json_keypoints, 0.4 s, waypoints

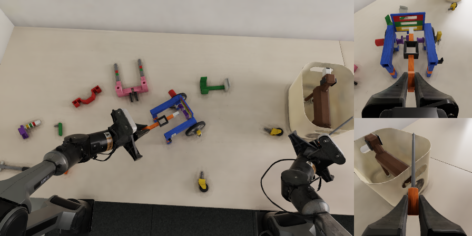R 227 -407 144, 63 -59 -50, -74 -64 -18, 13. L 252 114 125, 48 -63 -61, -83 -55 -8, 9. Camera -3 0 878, 37 2 -93, 6 -100 0
{"right": {"points": [151.6, -335.7, 204.5, 239.8, -396.1, 147.4, 215.1, -417.4, 141.5]}, "left": {"points": [195.2, 190.2, 198.9, 240.4, 106.6, 124.2, 264.2, 122.2, 126.6]}}

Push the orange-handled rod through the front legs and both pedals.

{"right": {"points": [145.5, -266.0, 221.4, 252.5, -289.6, 171.6, 244.8, -307.7, 167.8]}, "left": {"points": [199.8, 168.9, 175.7, 242.2, 91.2, 94.1, 258.7, 102.6, 94.3]}}
